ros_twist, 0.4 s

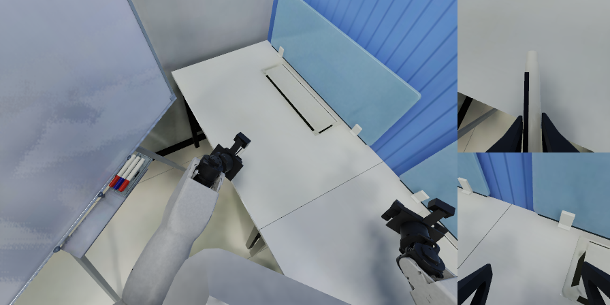R 496 -349 156, 84 -24 -49, -27 -96 1, 81. L 478 199 136, 66 -11 -74, -34 -93 -16, 17. Base. Head 22 60. Camera 132 80 817, 46 18 -87, 37 -93 0

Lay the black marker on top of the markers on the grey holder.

right_twist: {linear: {x: 0.000, y: 0.000, z: 0.000}, angular: {x: 0.00, y: 0.00, z: 0.00}}
right_gripper: {position: 0.082}
left_twist: {linear: {x: -0.063, y: 0.148, z: 0.017}, angular: {x: 0.08, y: -0.03, z: 0.23}}
left_gripper: {position: 0.000}
cmd_vel: {linear: {x: 0.000, y: 0.000}, angular: {z: 0.000}}
head: {pan: 0.00, tilt: 0.00}
